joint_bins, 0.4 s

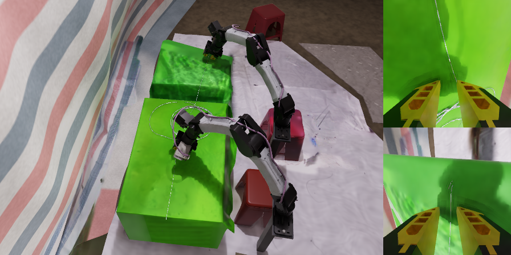R joints -47 147 129 -45 -8 47, 426 -650 23, 40 -23 -89, -91 -1 -40, 30. L joints -30 134 101 -40 -15 -113, 467 12 5, 39 8 -92, 92 -10 38, 29. Camera 283 762 1192, 10 -60 -80, -99 -17 0

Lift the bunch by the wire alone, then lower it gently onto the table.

125 100 108 119 127 125 82 129 85 99 114 129 130 80
